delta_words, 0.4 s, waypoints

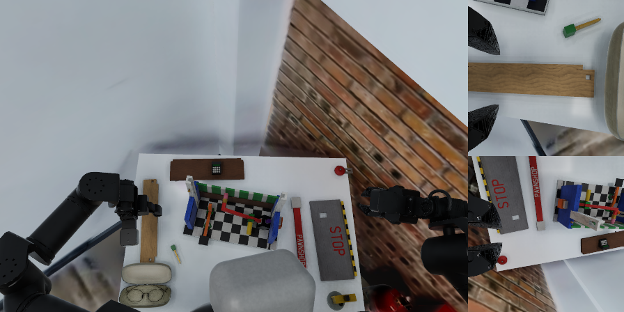R 375 914 280, -28 89 36, 14 -33 93, 19. L -284 1188 304, 2 100 2, -100 2 -9, 71. Camera 1248, 2 91 41, 100 -2 0

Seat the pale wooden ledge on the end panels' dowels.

R right 29 down 105 near 10 tipaway 3 tipleft 1 open 1 L right 2 down 19 away 2 tipnear 1 cw 1 tipleft 1 open 1
